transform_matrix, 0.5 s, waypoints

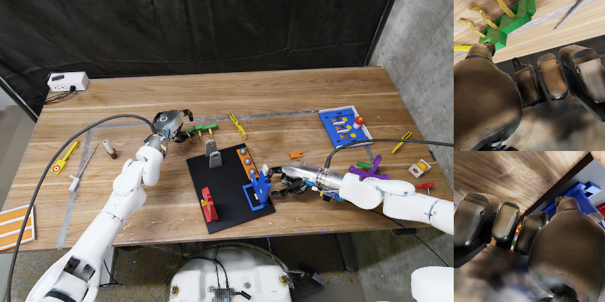R 432 -145 37, -16 66 -74, -97 -24 -1, 23, tips -17 -149 238, -17 -180 239, 3 -143 142, 23 -147 143, 40 -148 124. L 683 96 76, 40 -44 -81, 92 18 35, 32, tips -44 146 232, -44 188 232, -19 151 138, 1 153 133, 18 163 120. Camera 34 36 875, 55 -5 -83, -10 -100 0
right matrix: 0.178 -0.972 -0.155 0.432 -0.714 -0.236 0.659 -0.145 -0.677 -0.007 -0.736 0.037; gripper: 0.023; thumb: -0.017 -0.149 0.238; index: -0.017 -0.180 0.239; middle: 0.003 -0.143 0.142; ring: 0.023 -0.147 0.143; little: 0.040 -0.148 0.124
left matrix: 0.012 0.918 0.396 0.683 0.880 0.179 -0.441 0.096 -0.475 0.354 -0.805 0.076; gripper: 0.032; thumb: -0.044 0.146 0.232; index: -0.044 0.188 0.232; middle: -0.019 0.151 0.138; ring: 0.001 0.153 0.133; little: 0.018 0.163 0.120

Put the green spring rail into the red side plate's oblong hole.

right matrix: 0.178 -0.972 -0.155 0.431 -0.713 -0.236 0.660 -0.145 -0.678 -0.007 -0.735 0.037; gripper: 0.022
left matrix: -0.020 0.914 0.406 0.695 0.875 0.212 -0.435 0.079 -0.483 0.346 -0.804 0.047; gripper: 0.033
